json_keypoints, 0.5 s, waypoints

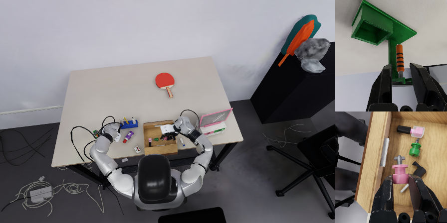R 298 -51 80, -14 54 -83, 97 24 -1, 19. L 344 346 74, 20 62 -76, -95 31 1, 23. Camera -134 -40 1051, 54 -2 -84, -5 -100 -1
{"right": {"points": [314.9, -115.2, 179.9, 279.1, -55.5, 80.2, 317.3, -46.2, 79.8]}, "left": {"points": [320.2, 272.1, 165.2, 323.7, 353.0, 74.1, 364.6, 339.5, 73.9]}}

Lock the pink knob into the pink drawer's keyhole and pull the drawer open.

{"right": {"points": [265.5, -184.4, 205.7, 276.5, -118.2, 105.6, 295.2, -125.3, 105.0]}, "left": {"points": [320.1, 271.9, 165.3, 323.4, 353.0, 74.2, 365.4, 339.0, 74.0]}}
